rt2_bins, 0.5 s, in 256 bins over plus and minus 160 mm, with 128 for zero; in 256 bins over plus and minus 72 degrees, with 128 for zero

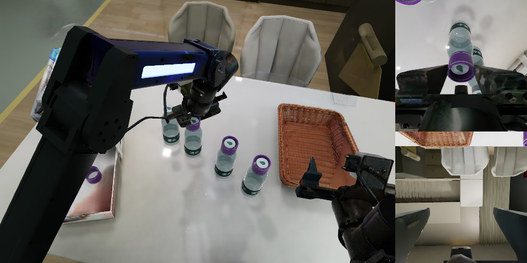R 240 -291 269, 96 -14 -25, 15 99 1, 84. L 427 -2 169, 23 14 -96, -51 86 0, 43. Camera -2 -8 693, 60 -1 -80, 2 -100 3

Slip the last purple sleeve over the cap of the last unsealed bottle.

0 128 128 128 128 128 128 0 127 127 128 128 128 128 72
